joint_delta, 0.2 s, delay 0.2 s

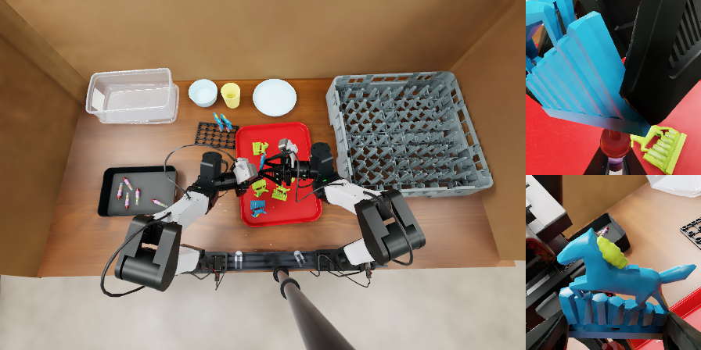R joints 20 96 35 42 -59 13, 295 17 157, 15 97 -18, 83 -22 -51, 54. L joints -14 86 29 18 52 33, 278 35 114, 25 -89 -38, -96 -28 1, 9. Camera 29 30 895, 31 -1 -95, -2 -100 0

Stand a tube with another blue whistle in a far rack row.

R498496500500503501486 L500497503496499502495
